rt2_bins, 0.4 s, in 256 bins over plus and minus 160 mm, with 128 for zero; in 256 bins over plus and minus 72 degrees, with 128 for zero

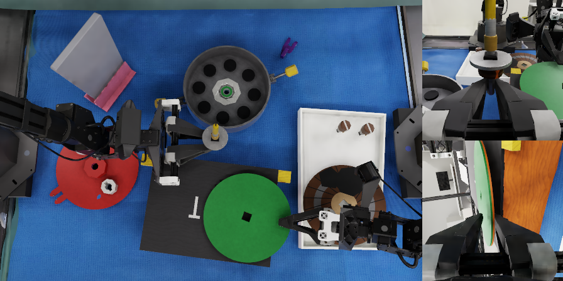R -139 -129 101, 13 94 -31, -4 -31 -95, 12. L -1 3 137, 1 -100 1, -100 -1 1, 7. Camera -141 -7 792, 21 2 -98, 1 -100 -2

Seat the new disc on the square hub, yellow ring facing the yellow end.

0 127 130 135 135 128 128 234 128 128 128 128 128 128 255
